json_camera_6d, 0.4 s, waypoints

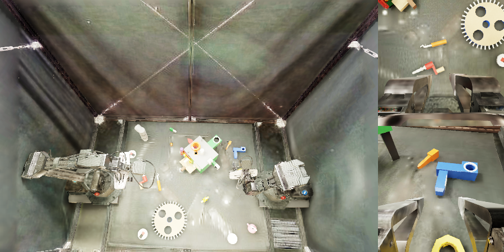R 287 212 1251, -9 -52 85, 99 -10 5, 46. L -255 226 975, 28 43 86, -2 89 -45, 24. Camera 1250, 1 -44 -90
{"right": {"position": [0.287, 0.212, 1.251], "rotation": [-0.064, -0.848, -0.527, 0.994, -0.103, 0.046], "gripper": 0.046}, "left": {"position": [-0.255, 0.226, 0.975], "rotation": [0.958, -0.110, -0.263, -0.020, 0.895, -0.446], "gripper": 0.024}}

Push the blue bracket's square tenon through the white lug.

{"right": {"position": [0.284, 0.195, 1.279], "rotation": [-0.061, -0.850, -0.523, 0.993, -0.105, 0.054], "gripper": 0.046}, "left": {"position": [-0.255, 0.226, 0.975], "rotation": [0.958, -0.111, -0.264, -0.020, 0.895, -0.447], "gripper": 0.024}}
